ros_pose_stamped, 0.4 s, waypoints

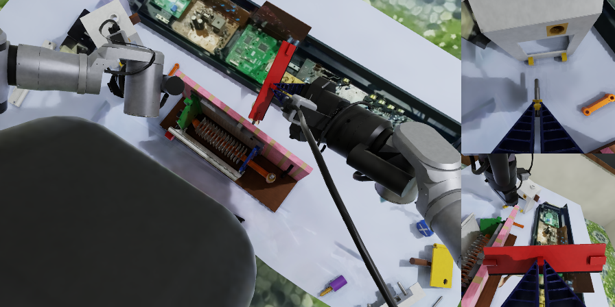R 415 -4 259, 11 89 -43, 89 10 44, 8. L 316 327 59, 17 48 -86, 85 -51 -12, 8. Camera 145 -71 989, 15 10 -98, 54 -84 0
right_pose: {position: {x: 0.4154, y: -0.0044, z: 0.2592}, orientation: {x: -0.473, y: -0.702, z: -0.475, w: 0.241}}
right_gripper: {position: 0.0079}
left_pose: {position: {x: 0.3163, y: 0.3272, z: 0.0590}, orientation: {x: -0.847, y: -0.462, z: -0.195, w: 0.176}}
left_gripper: {position: 0.0085}

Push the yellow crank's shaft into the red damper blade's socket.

right_pose: {position: {x: 0.4151, y: -0.0043, z: 0.2590}, orientation: {x: -0.475, y: -0.701, z: -0.474, w: 0.241}}
right_gripper: {position: 0.0000}
left_pose: {position: {x: 0.2818, y: 0.3347, z: 0.0590}, orientation: {x: -0.921, y: -0.207, z: -0.227, w: 0.239}}
left_gripper: {position: 0.0000}
